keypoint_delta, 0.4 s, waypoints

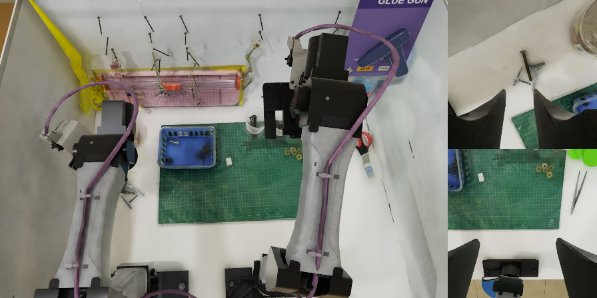R 145 612 308, -2 89 45, 100 1 4, 87. L -264 741 258, -59 78 19, 38 6 92, 31. Camera 920, 1 92 40, 100 -1 0

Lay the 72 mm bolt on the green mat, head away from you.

L486636522461481473487486475
